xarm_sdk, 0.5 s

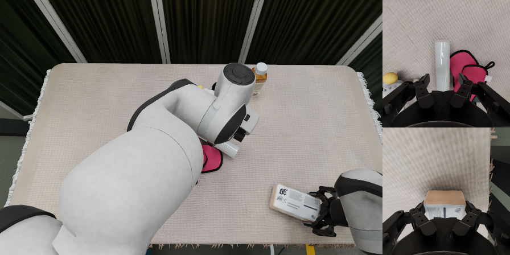R 300 -356 25, 15 34 -93, -92 38 -1, 85. L 544 -70 95, -2 1 -100, -82 57 2, 68. Camera 258 39 812, 40 -2 -92, -3 -100 1
right.set_servo_cartesian([299.6, -356.0, 25.5, -179.5, 21.7, -112.2])
right.set_gripper_position(850)
left.set_servo_cartesian([543.8, -69.8, 95.2, 178.6, 0.0, -124.8])
left.set_gripper_position(679)

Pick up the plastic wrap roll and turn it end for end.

right.set_servo_cartesian([298.3, -359.6, 94.1, -179.5, 22.1, -112.1])
left.set_servo_cartesian([550.0, -68.6, 38.3, 180.0, -0.2, -124.8])
left.set_gripper_position(680)
